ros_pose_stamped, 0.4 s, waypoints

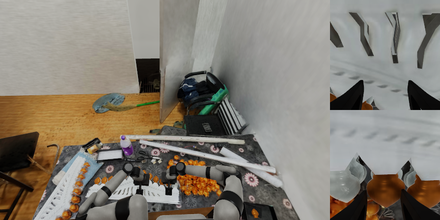R 330 19 62, -1 -1 -100, 8 100 -1, 37. L 326 199 66, 0 -1 -100, 8 100 -1, 48. Camera -60 74 1213, 69 -3 -73, -4 -100 1
right_pose: {position: {x: 0.3301, y: 0.0185, z: 0.0622}, orientation: {x: -0.041, y: -0.999, z: 0.007, w: 0.003}}
right_gripper: {position: 0.0368}
left_pose: {position: {x: 0.3257, y: 0.1994, z: 0.0657}, orientation: {x: -0.040, y: -0.999, z: 0.006, w: 0.000}}
left_gripper: {position: 0.0481}

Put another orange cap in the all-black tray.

right_pose: {position: {x: 0.3278, y: 0.0203, z: 0.0644}, orientation: {x: -0.041, y: -0.999, z: 0.000, w: 0.005}}
right_gripper: {position: 0.0170}
left_pose: {position: {x: 0.3253, y: 0.2016, z: 0.0637}, orientation: {x: -0.037, y: -0.999, z: 0.001, w: 0.003}}
left_gripper: {position: 0.0475}
